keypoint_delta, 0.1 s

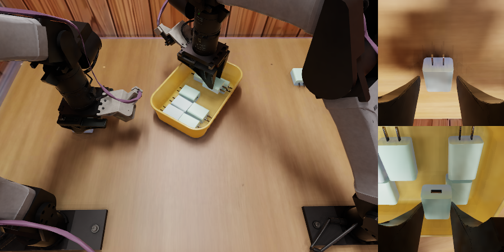R 64 447 410, -4 100 4, 54 -1 84, 34. L -259 479 298, 0 100 0, -3 0 -100, 49. Camera 504, 1 86 51, 100 -1 0

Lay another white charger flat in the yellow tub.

R499516500514499503500500482 L500500500501500495501500504
